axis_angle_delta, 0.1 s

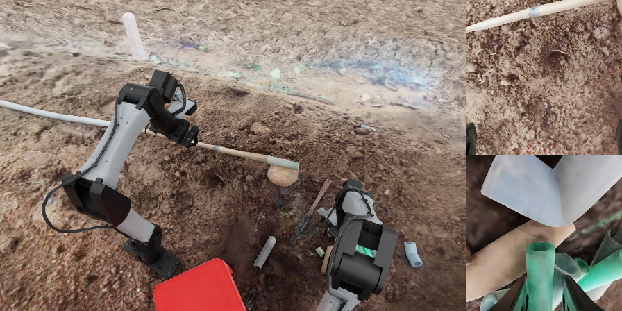R 369 -272 406, 4 -34 -94, 87 -44 19, 27. L 278 313 671, 45 1 -89, 2 -100 0, 98. Camera -143 -142 1254, 56 35 -75, 53 -85 0

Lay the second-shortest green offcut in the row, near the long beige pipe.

right position: -0.1 0.0 -0.1; rotation: 0.05 1.00 0.01 0.4; gripper: 1.5
left position: 0.0 0.0 0.0; rotation: -0.50 -0.85 -0.17 0.1; gripper: 9.8
